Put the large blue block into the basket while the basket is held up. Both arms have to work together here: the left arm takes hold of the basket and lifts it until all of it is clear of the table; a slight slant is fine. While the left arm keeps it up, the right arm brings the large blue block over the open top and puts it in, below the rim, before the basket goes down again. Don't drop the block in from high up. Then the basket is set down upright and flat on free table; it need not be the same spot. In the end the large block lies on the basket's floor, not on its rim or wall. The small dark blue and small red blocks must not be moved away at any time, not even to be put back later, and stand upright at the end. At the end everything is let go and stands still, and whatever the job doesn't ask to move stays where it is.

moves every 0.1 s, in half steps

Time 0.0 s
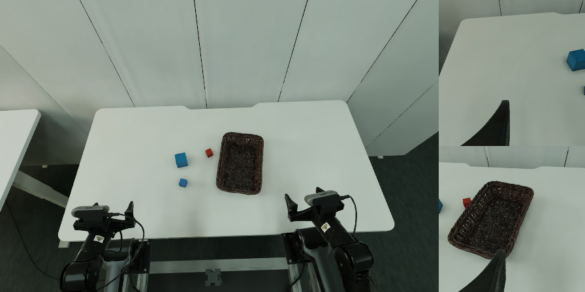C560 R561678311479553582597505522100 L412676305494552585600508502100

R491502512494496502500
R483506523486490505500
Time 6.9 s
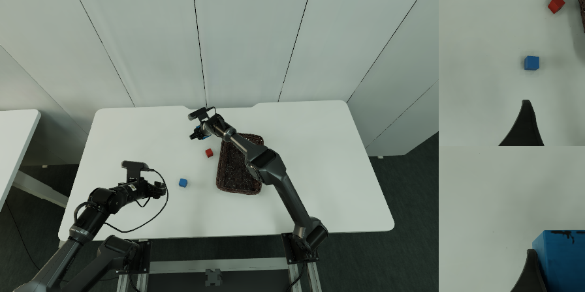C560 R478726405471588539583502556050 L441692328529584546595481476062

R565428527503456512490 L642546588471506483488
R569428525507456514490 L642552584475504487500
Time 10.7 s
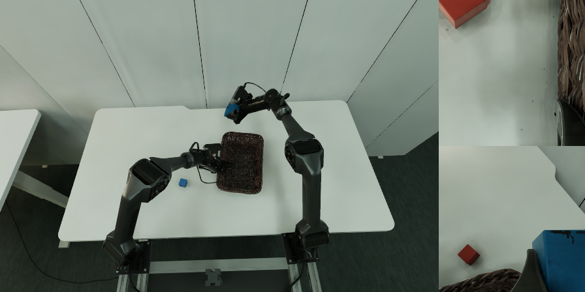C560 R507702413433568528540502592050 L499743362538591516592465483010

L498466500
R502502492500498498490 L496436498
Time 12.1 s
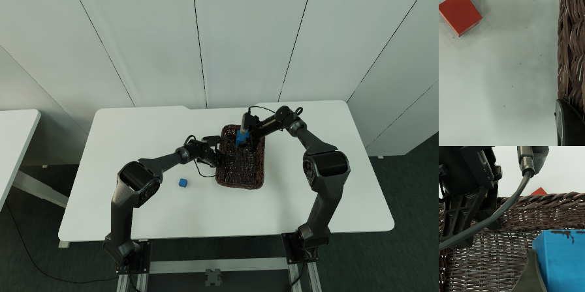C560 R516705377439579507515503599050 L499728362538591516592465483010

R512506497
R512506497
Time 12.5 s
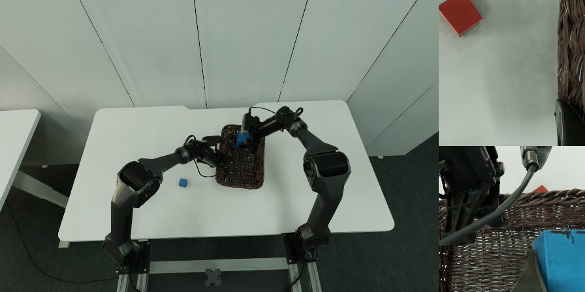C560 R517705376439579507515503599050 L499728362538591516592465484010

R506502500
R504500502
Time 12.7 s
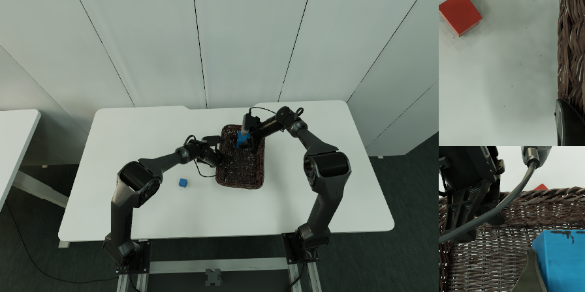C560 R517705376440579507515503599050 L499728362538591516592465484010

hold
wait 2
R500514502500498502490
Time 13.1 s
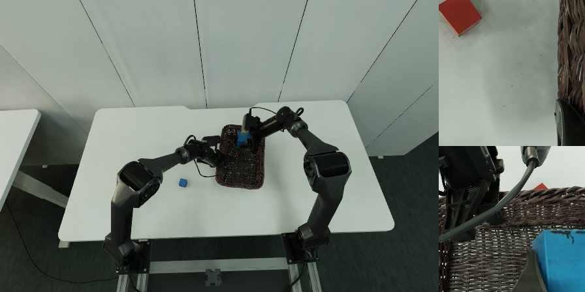C560 R517705376440579507515503599050 L499728362538591516592465483010

R500526502
R498556502500496502490
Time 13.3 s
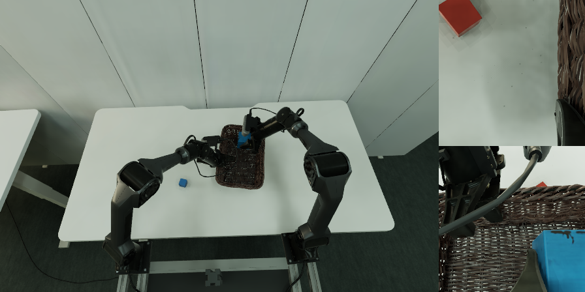C560 R518707376440579507514502599050 L499728362538591516592465483010

R496584502500496504490
R496590502
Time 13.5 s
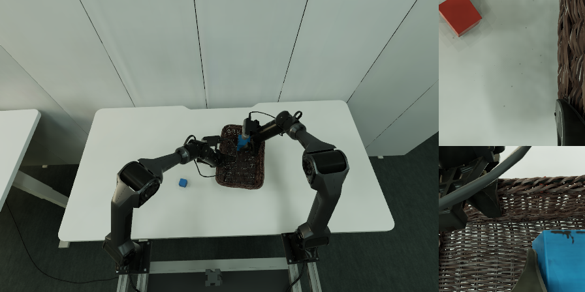C560 R518713376439579507512501599050 L499728362538591516592465483010

R496584502
R496558502
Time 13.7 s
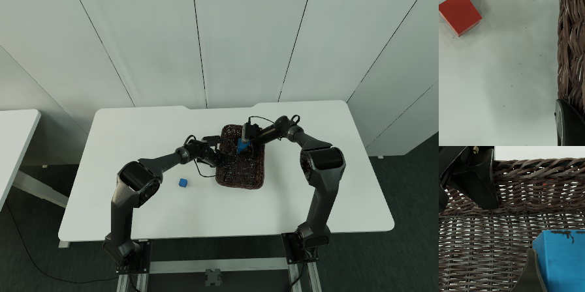C560 R518720376439579507512501599050 L499728362538591516592465483010

R496540500
R496522500
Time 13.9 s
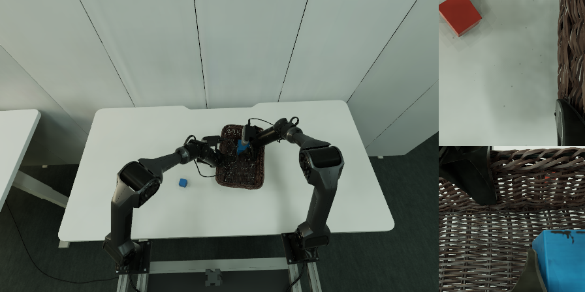C560 R518722376439579507512500599050 L499728362538591516592465483010

R496514500
R496508498496500502520
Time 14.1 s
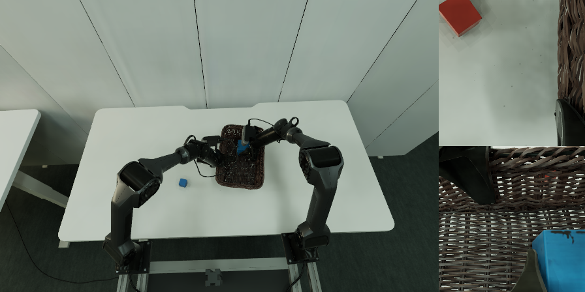C560 R518723376439579507512500599052 L499728362538591516592465483010

R496506498496500502520
R502486498496500502516
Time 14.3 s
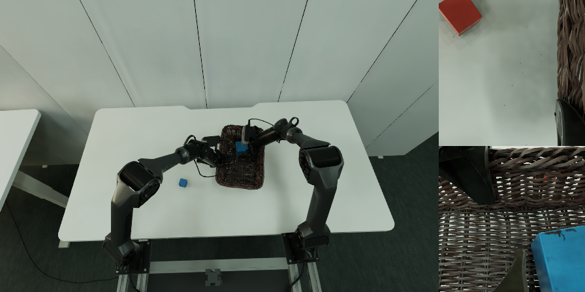C560 R518722376439579507512500599068 L499728362537591516592465483010

R510466496
R527430489498500504500
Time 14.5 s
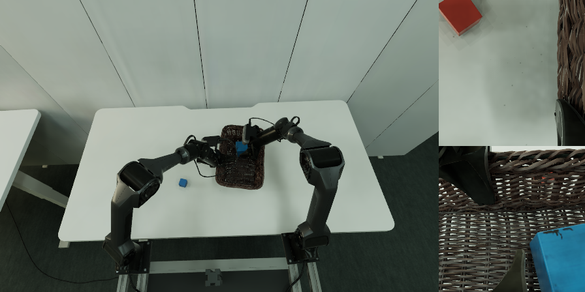C560 R519720376439579507513501599069 L499728362537591516592465483010

R543402484
R563394471508498506500 L500510502
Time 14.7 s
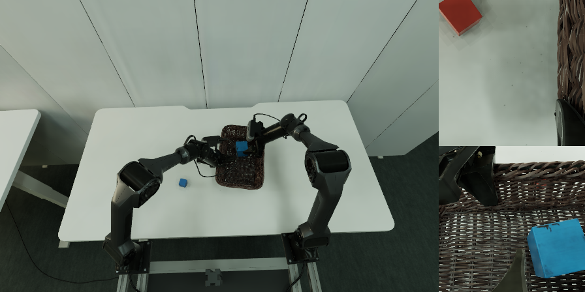C560 R523711375438578509513500599069 L499728362537591516592465483010

R580400460514498509500 L500522502
R584416450518498509500 L500546502
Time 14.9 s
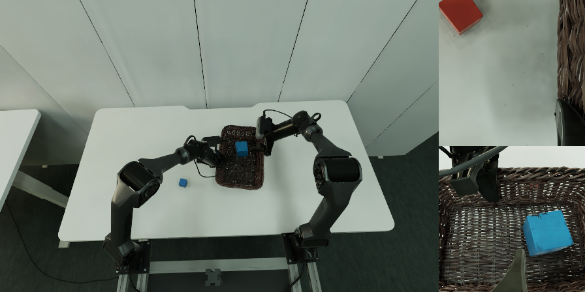C560 R531703373437576513514495599069 L498729362537591516592465483010

R580428446518496511500 L502570502
R552450456512496511500 L502576502
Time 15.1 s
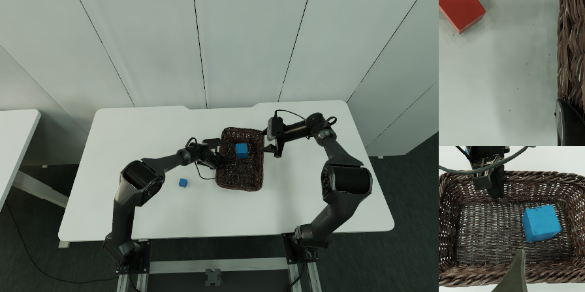C560 R538697369435574518514489598069 L498734362537591516592465483010

R529468469508496508500 L500570502
R507484480502496506500 L502548502
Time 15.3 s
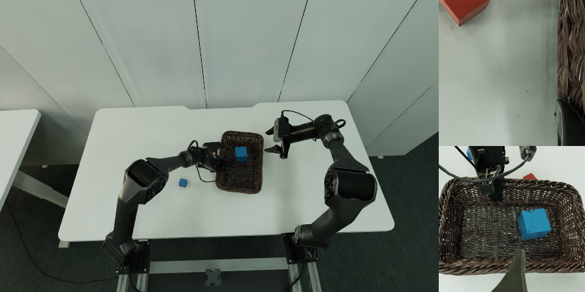C560 R541694368434573519514487598069 L498740361537592515592466483010

R499492488500496506500 L502532504
R494496490 L502518506
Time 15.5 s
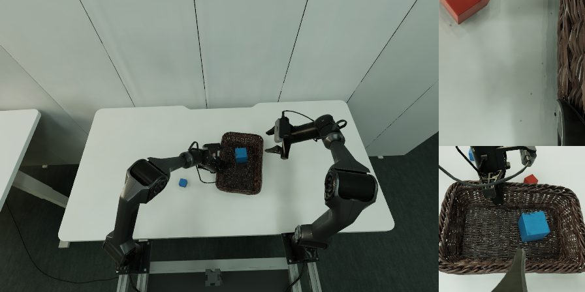C560 R541694367434572519513486598069 L498741361537591516592465483010

R494498492 L500510504
R494498492 L500508504500500500540
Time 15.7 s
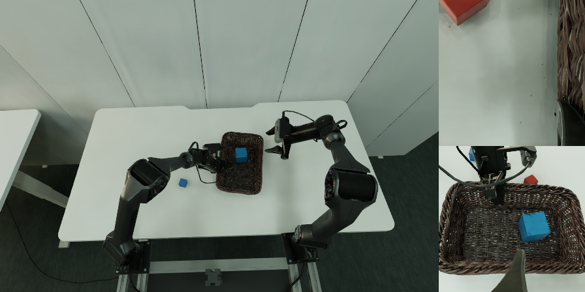C560 R541694367433572519513486598069 L498742361537591516592465483015

R494498494 L498508502500500500540
R494498494 L498506502500498500530
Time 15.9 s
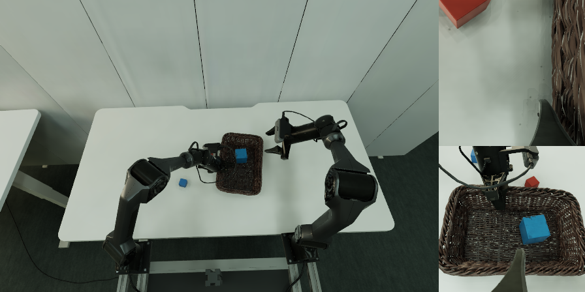C560 R541694367432571518513487598069 L499741362538591517592465483044

R496500496 L496504500500500500510
L486486493
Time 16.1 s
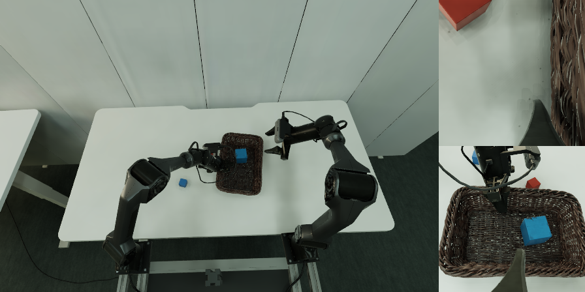C560 R540694366432571518513488598069 L499741362538591518592465483049

L478466489
L463434480
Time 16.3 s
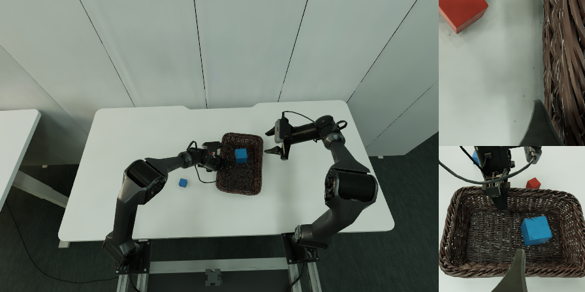C560 R540694366432571518513488598069 L498736362540590519591464482049

L451416472494500504500
L441406467494500506500
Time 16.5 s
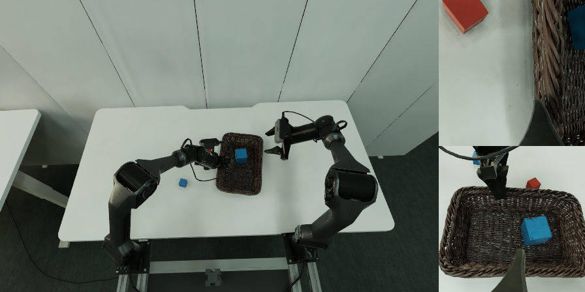C560 R540694366432571518513488598069 L496727361540589519591463482049

L435404465494500506500
L447434468494500506500
